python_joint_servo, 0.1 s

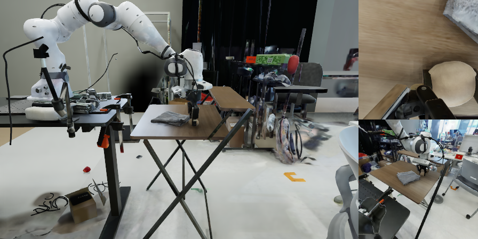R joints -8 65 -2 -72 1 138 -20, 724 -110 18, 0 0 -100, -17 98 0, 44. Camera 697 -1203 357, -4 96 -28, 100 4 0
arm.servo_j([-0.133, 1.132, -0.032, -1.258, 0.024, 2.402, -0.343])
arm.gripper.move(0.044)

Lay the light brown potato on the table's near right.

arm.servo_j([-0.142, 0.949, -0.033, -1.460, 0.021, 2.420, -0.374])
arm.gripper.move(0.005)
